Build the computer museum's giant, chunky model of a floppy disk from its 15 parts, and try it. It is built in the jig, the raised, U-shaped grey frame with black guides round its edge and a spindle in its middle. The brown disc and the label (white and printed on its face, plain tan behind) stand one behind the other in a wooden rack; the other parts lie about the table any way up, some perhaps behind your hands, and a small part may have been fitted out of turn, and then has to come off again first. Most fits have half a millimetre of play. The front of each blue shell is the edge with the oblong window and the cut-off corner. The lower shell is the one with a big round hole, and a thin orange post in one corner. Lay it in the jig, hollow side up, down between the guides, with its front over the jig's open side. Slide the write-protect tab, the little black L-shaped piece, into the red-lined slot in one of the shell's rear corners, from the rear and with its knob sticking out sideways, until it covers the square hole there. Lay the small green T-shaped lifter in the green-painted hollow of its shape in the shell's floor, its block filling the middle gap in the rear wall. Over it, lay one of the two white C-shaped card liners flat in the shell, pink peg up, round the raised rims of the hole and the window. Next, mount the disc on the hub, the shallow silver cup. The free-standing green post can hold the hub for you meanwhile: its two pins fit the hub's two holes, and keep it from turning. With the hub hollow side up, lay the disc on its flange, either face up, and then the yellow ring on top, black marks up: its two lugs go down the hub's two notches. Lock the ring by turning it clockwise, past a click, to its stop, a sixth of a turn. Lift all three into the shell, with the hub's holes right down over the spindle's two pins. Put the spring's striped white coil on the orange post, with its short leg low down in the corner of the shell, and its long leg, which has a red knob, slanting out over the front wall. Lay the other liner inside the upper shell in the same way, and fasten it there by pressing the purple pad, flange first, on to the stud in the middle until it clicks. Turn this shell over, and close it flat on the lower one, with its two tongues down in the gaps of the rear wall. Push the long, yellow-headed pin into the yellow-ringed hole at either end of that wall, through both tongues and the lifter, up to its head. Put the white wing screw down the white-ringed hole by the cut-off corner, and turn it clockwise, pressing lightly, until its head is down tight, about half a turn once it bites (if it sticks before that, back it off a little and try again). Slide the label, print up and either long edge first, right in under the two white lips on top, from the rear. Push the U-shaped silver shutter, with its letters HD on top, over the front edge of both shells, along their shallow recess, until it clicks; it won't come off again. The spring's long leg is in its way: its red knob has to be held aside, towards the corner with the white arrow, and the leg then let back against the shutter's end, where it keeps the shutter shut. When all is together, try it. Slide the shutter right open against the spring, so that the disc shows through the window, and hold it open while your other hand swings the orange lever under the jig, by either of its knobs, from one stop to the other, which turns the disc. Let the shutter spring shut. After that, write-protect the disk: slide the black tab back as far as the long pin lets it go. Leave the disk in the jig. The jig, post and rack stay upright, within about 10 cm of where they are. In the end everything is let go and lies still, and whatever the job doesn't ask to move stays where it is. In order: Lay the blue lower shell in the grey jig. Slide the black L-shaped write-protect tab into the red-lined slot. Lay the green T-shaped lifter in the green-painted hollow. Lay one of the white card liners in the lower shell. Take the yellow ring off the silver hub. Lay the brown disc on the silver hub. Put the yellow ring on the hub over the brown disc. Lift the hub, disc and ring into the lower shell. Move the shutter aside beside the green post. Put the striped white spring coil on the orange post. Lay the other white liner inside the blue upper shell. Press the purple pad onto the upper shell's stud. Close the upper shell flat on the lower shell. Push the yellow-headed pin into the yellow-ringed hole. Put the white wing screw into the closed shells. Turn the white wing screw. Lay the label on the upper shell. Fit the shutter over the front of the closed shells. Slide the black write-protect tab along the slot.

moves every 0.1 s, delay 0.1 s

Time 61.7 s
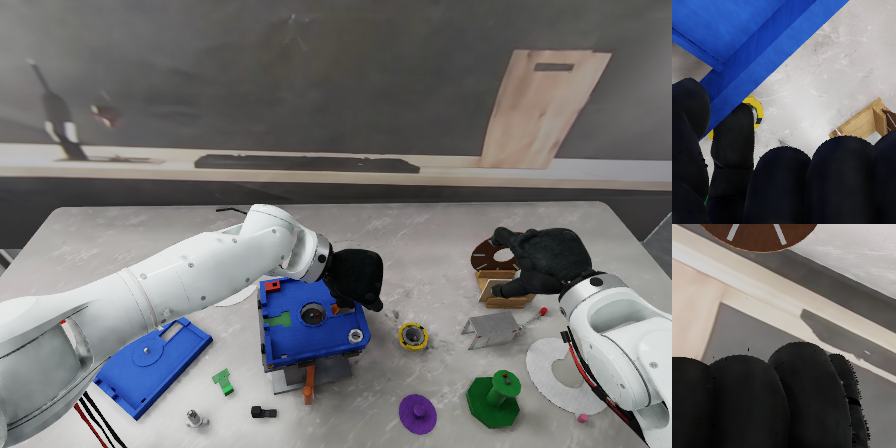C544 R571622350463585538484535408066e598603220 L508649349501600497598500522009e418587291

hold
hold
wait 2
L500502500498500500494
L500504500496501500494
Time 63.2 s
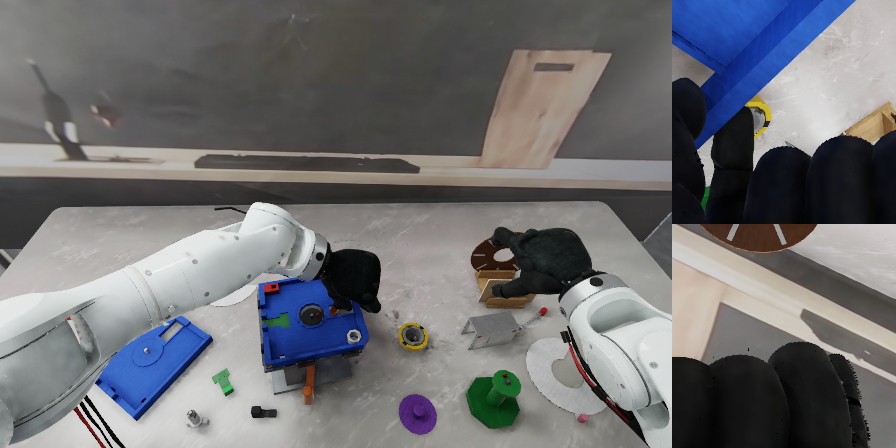C544 R571622350463585538484535408067e598603220 L507651349501600493598501521013e420586291

hold
L500499502500500500513
L500498503500500500513
L499498504501500500507
L499498504
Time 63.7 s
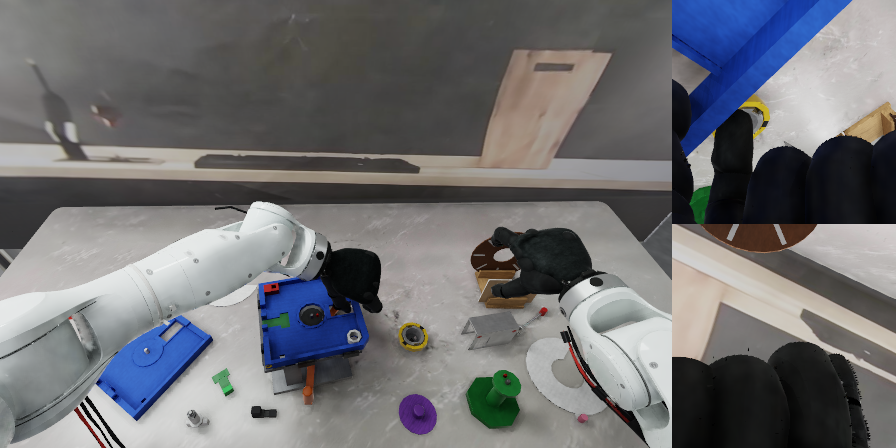C544 R571622350463585538484535408067e598603220 L507650350501600494598501521022e420586292

L499488502
L499479501e492486505
L500472502e490482506
L497474503
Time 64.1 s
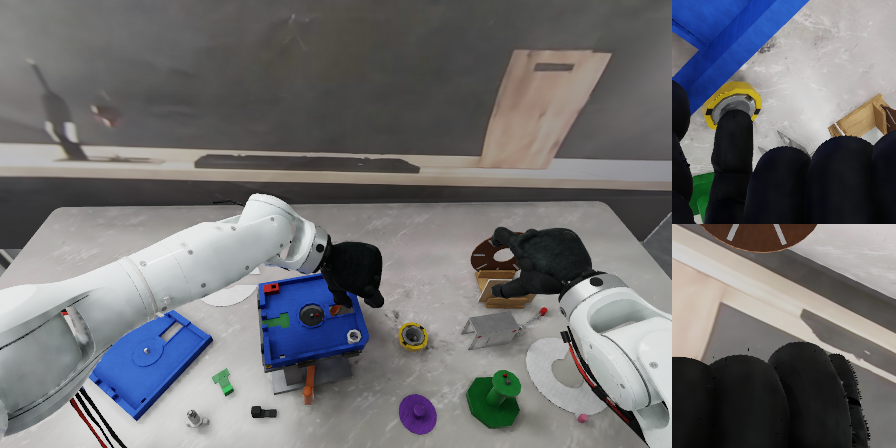C544 R571622350463585538484535408067e598603220 L508645350502600493598500521022e419584292

L498485501
L499494501
L499499501
hold
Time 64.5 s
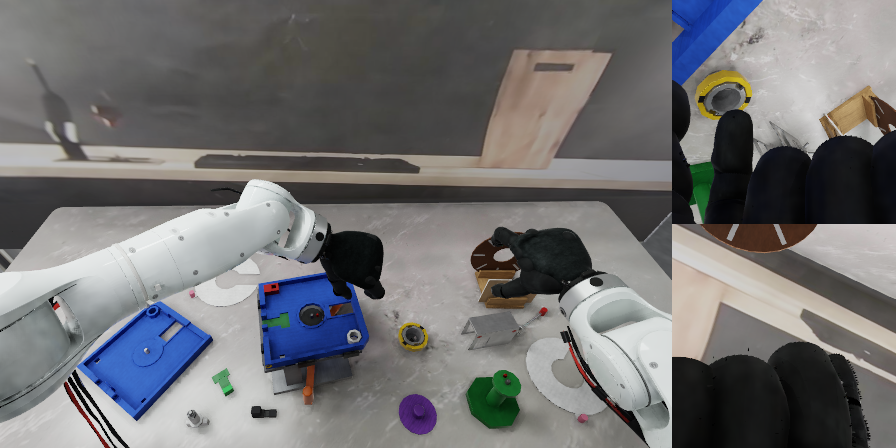C544 R571622350463585538484535408067e598603220 L507640351501600494598501521022e412581290

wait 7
L484482487505489500506
L469465474511478499506
L458468458513475498500e424507445
L455477447511475497500
L452493443507474498500
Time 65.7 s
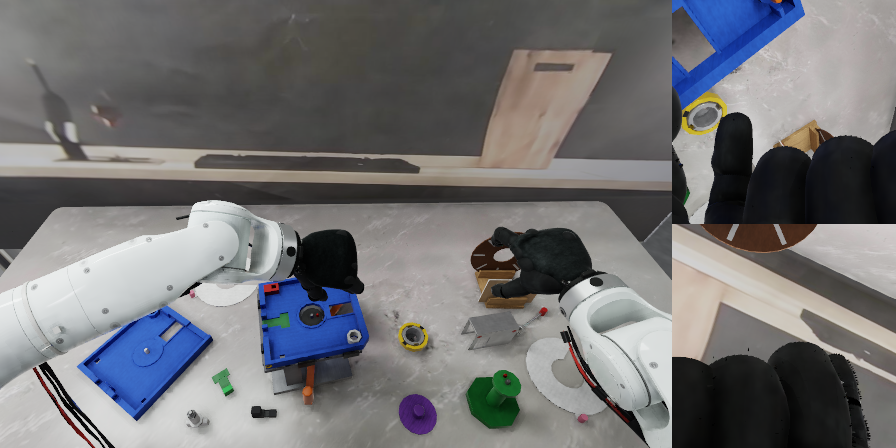C544 R571622350463585538484535408067e598603220 L491629340501599511584493554027e392582276

L454502445505474498500
L456513447503474498500
L456520448501472498500
L460533450498470498500
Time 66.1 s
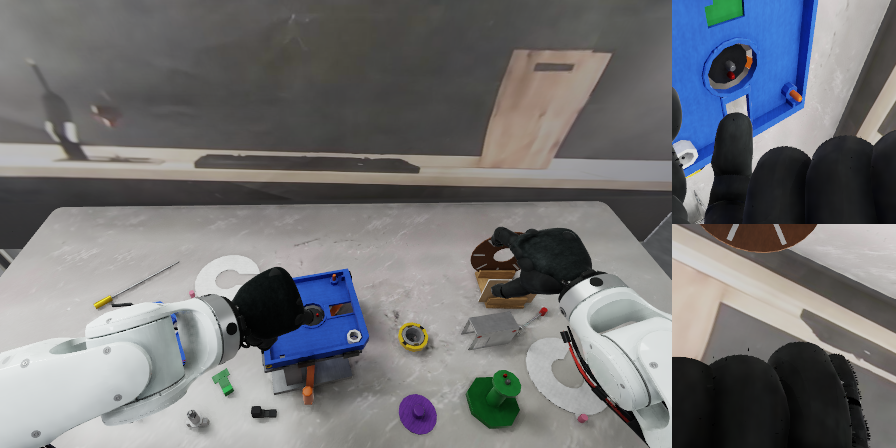C544 R571622350463585538484535408067e598603220 L470632323497598519554486583027e377580255

L464542452497470497500
L473554460495470496500
L479563466493469495500
L495561480494477495500e523545488
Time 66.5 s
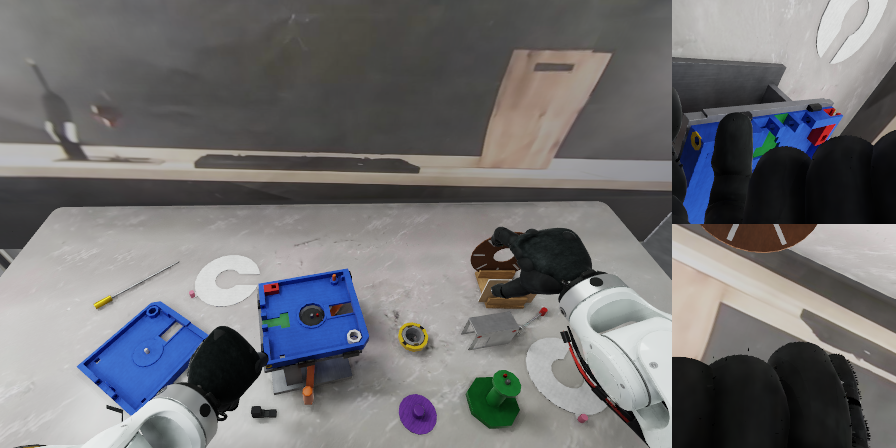C544 R571622350463585538484535408067e598603220 L457650310495599515511486598027e377586246

L506557491494486497500e527543489
L505533498497493498500
L501512499
hold
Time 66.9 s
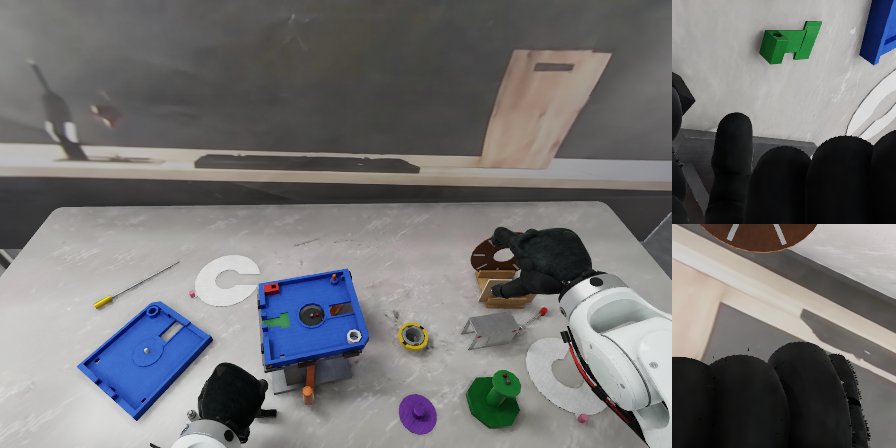C544 R571622350463585538484535408067e598603220 L458664308496600509499491600027e383597243

hold
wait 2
L505507502500501500500
L507513505500502501500
L506513504
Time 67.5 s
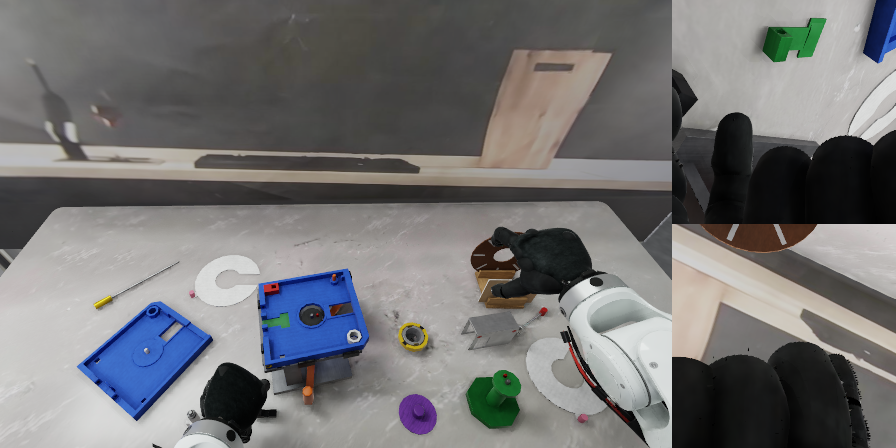C544 R571622350463585538484535408067e598603220 L460667309496599510500490600027e384598243

L504511503
L504510502e507509493
L504509501e506509491
L503509501
